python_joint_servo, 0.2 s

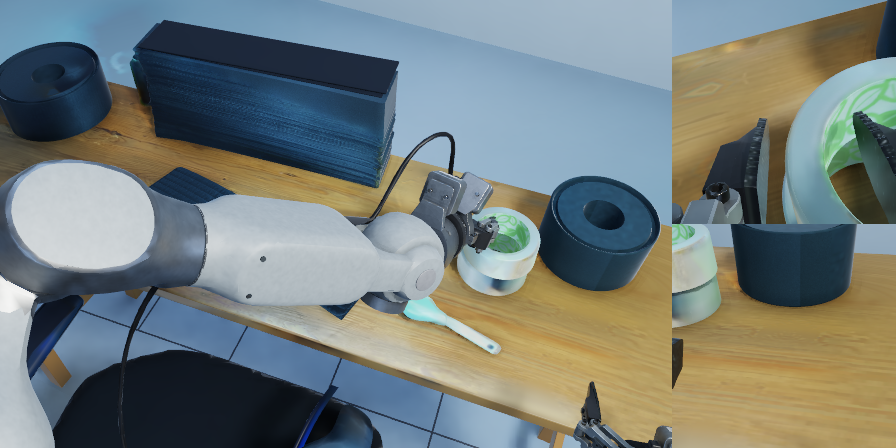R joints -66 47 23 131 52 -32 28, 541 -210 128, 96 15 -26, 15 -99 -1, 100. L joints 133 75 -76 -76 -136 -2 -25, 779 14 89, 80 -22 -56, -26 -96 0, 35. Camera 122 -6 785, 61 24 -75, 36 -93 0
right.servo_j([-1.159, 0.812, 0.403, 2.291, 0.914, -0.554, 0.481])
right.gripper.move(0.100)
left.servo_j([2.318, 1.313, -1.333, -1.327, -2.366, -0.037, -0.438])
left.gripper.move(0.035)

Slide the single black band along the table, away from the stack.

left.servo_j([2.313, 1.307, -1.339, -1.333, -2.372, -0.026, -0.441])
left.gripper.move(0.037)
